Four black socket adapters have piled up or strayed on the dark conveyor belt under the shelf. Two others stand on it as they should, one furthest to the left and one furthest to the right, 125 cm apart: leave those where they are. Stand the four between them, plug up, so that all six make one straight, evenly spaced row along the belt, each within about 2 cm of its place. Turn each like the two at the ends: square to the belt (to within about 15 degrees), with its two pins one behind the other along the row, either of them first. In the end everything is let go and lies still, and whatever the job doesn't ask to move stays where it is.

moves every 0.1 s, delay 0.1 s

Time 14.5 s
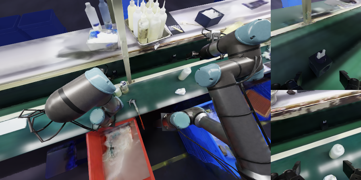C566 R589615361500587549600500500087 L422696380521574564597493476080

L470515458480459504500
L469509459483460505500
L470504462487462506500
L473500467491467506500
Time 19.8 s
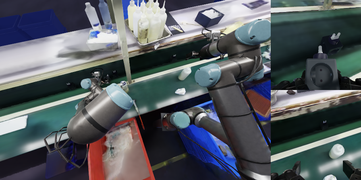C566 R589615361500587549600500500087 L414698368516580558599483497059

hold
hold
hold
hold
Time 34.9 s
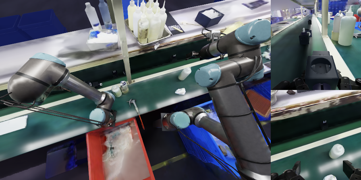C566 R589615361500587549600500500087 L363704356587541527530500405059

hold
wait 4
L500501502507498503490
L500503505514496506490
L500503507520494511490
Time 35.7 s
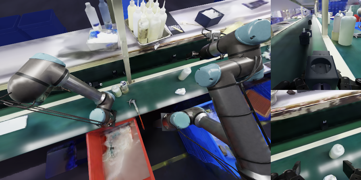C566 R589615361500587549600500500087 L362704356586541529531502405059

L499502509523493515490
L497501511524494519490
L496500511524494521490
L496499512522496523490
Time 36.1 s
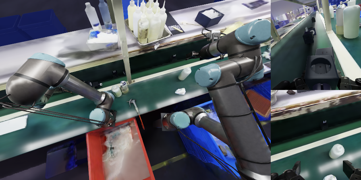C566 R589615361500587549600500500087 L362705358579545542534524409059

L496498511521497525490
L496497511519499527490
L496497511518500528490
L497496511517501528490
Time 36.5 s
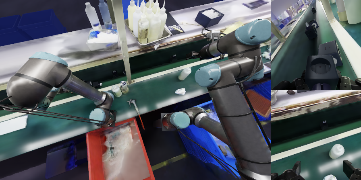C566 R589615361500587549600500500087 L361705361568552552529546416059

L497496511516502529490
L499496511515504529490
L499496510514505530490
L501496510513506530490
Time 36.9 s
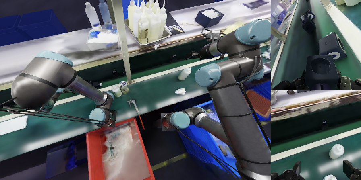C566 R589615361500587549600500500087 L360704363555560558514562423059

L502495510512507530490
L503495510511509530490
L504496510510509531490
L505496510508511531490
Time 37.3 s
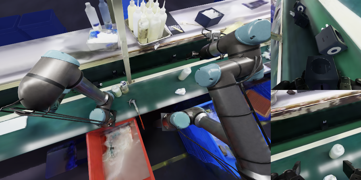C566 R589615361500587549600500500087 L360703365543567561493570429059

L506497510508511531490
L506497510506512530490
L507498510506512530490
L507498510505513530490
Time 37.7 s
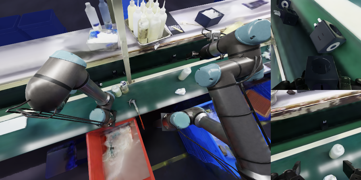C566 R589615361500587549600500500087 L361703368530573562469569435059

L508498509504513530490
L509499509503514530490
L509499509502514530490
L509500509501515530490
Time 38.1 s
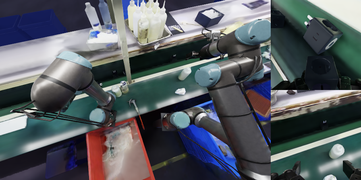C566 R589615361500587549600500500087 L363703370519577561446560441059

L509500509500515530490
L509501509500515530490
L509501510499515530490
L509502510499515530490
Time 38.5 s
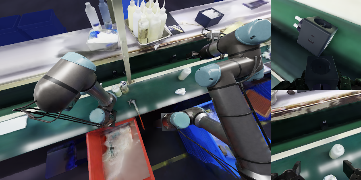C566 R589615361500587549600500500087 L365703372506580559426544449059

L509503510498515530490
L509504510497515530490
L509504510496515529490
L508507509495513527490
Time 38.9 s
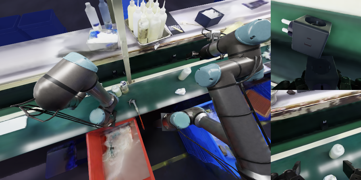C566 R589615361500587549600500500087 L367704375493581558412522459059

L508510509494512524490
L506515507494509517490
L504518505494506511490
L503517503495504506490
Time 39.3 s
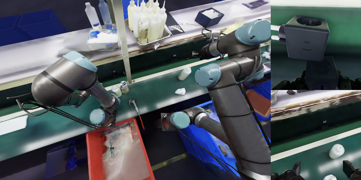C566 R589615361500587549600500500087 L368707377484582555406504467059

L501515501496502502490
L500510501497501501522
L500507500498500500522
L500504500499500500522
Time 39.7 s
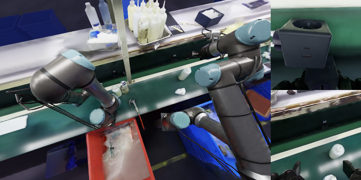C566 R589615361500587549600500500087 L369711377483584552405501468059

L500502500499500500522
L501496497500500500518
L502491494
L504485491
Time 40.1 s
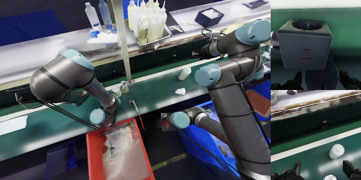C566 R589615361500587549600500500087 L369711377483584552405501468080

L504482488
L505480487
L505479487
L505480487
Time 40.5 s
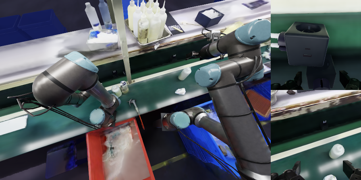C566 R589615361500587549600500500087 L370706374483584552405501468080

L505480487
L505480487
L505480487
L504483489
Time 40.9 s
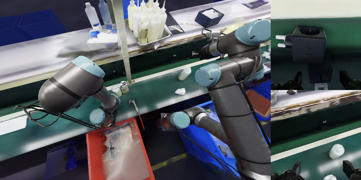C566 R589615361500587549600500500087 L371702371483584552405501468080

L503488492
L502492495
L502496497
L501498498
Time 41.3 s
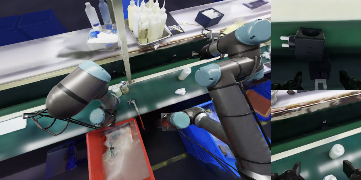C566 R589615361500587549600500500087 L371699369483584552405501468080

hold
hold
hold
hold
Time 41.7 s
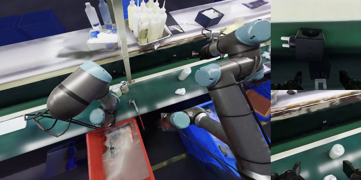C566 R589615361500587549600500500087 L371699369483584552405501468080

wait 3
R496504502499500501500
R485516508496501505500
R468534517490502511500
R448557525484503518500
R429578531476505524500
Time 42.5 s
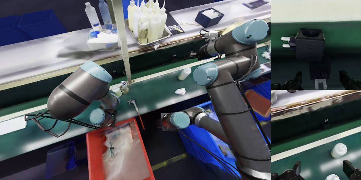C566 R585619363496589545600505499087 L371699369483584552405501468080

R413597532469508530500
R429580524474507524500
R422590519470510527500
R418596513465512529500
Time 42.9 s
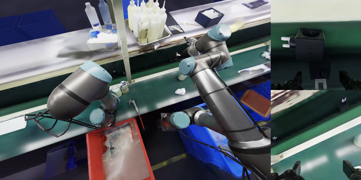C566 R566640370478594524596525490087 L371699369483584552405501468080

R434578508471510523500
R428585503466513526500
R426588497461516527500
R423592492456519528500
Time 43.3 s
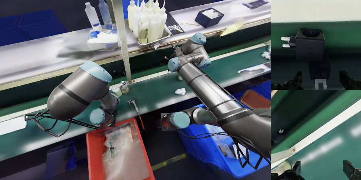C566 R548661372459591502587540472087 L371699369483584552405501468080

R424591488452521528500
R431583485453521526500
R442571484456519523500
R455556485463516519500
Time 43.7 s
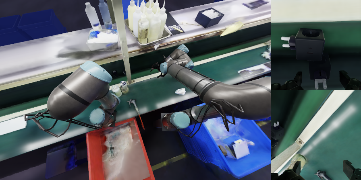C566 R530682369438575477571541442087 L371699369483584552405501468080

R468540488472512514500
R480526492482508509500
R489515495489505505500
R495508497495503502500
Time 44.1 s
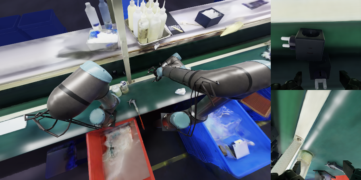C566 R523691366428562469560534428087 L371699369483584552405501468080

R498504498497501501500
R499502499
hold
R495500504
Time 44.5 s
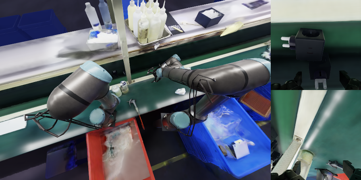C566 R522692366427561468559532426087 L371699369483584552405501468080

R482497516496500502500
R462493533492500503500
R438491551487501505500
R414491565482501507500
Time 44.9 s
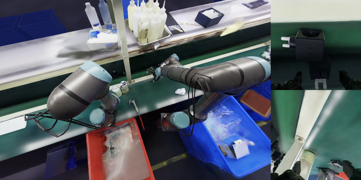C566 R517691370426558465559530425087 L371699369483584552405501468080

R394494574478500508500
R412496559482500507500
R403501558480500506500
R397506554478499506500
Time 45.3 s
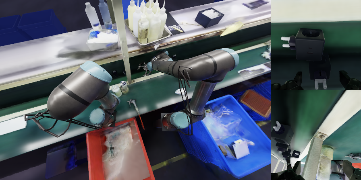C566 R494690386423547457557520420087 L371699369483584552405501468080

R389510552476499506500
R389514546476499505500
R400515537478499504500
R423513526483499503500
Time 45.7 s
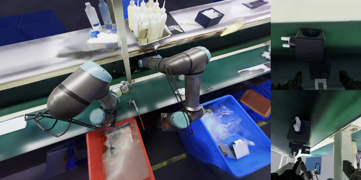C566 R469692398421534449556507418087 L371699369483584552405501468080

R448509515489499502500
R470505508494499501500
R484502504
R492501502
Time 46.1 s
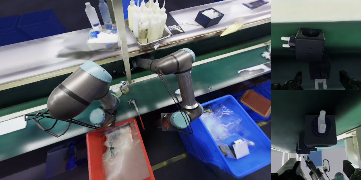C566 R457695401421528445557500418087 L371699369483584552405501468080

R496500501
R498500501
hold
hold
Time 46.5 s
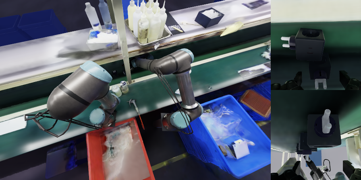C566 R456695401421528445557500418087 L371699369483584552405501468080

hold
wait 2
R502506500502500497492
R504512501504501494492
R506517502505501492492
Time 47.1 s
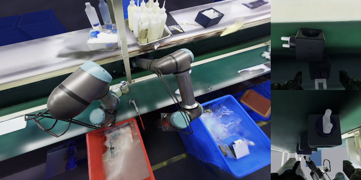C566 R456696402422529445557500418087 L371699369483584552405501468080

R506518502506501491490
R507518503506501490500
R506520503507501490500
R506521503508501489500
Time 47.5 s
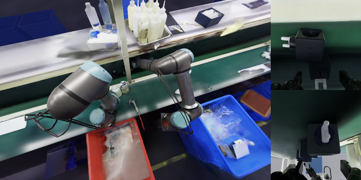C566 R457700402424538447557500418077 L371699369483584552405501468080

R505520503507500490500
R505519503507500490500
R505518503507500490500
R505517503506500490500
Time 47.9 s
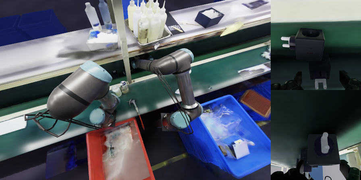C566 R458706403428547450557500418077 L371699369483584552405501468080

R504516502506500491500
R504514502506500492500
R503511502505500493500
R502509501503500495500
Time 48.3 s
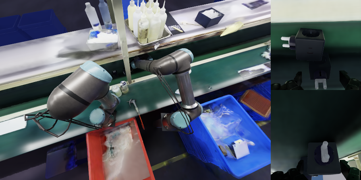C566 R459710404431555453557500418077 L371699369483584552405501468080

R502507501502500497500
R501504500501500499460
R501503500501500500460
R501502500500500500460
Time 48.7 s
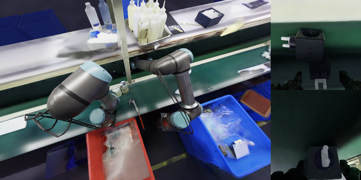C566 R460711404433558454557500418076 L371699369483584552405501468080

hold
R501501500500500500460
R501501499500500500460
R501495499500500500460
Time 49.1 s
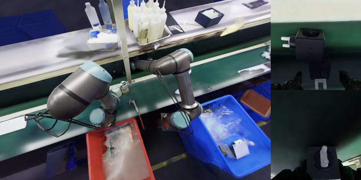C566 R460711404433558454557500418058 L371699369483584552405501468080

R501489499500501500460
R501484499
R500478500
R500480500
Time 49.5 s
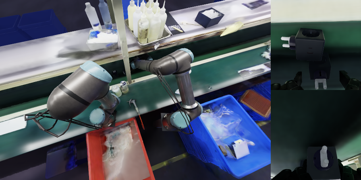C566 R460709404433558454557500418058 L371699369483584552405501468080

R500485500
R500490500
R500494500
R500496500
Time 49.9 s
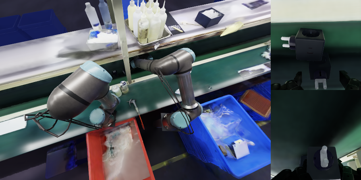C566 R460706404432558454556500417058 L371699369483584552405501468080

R500497500
R500498500
hold
hold
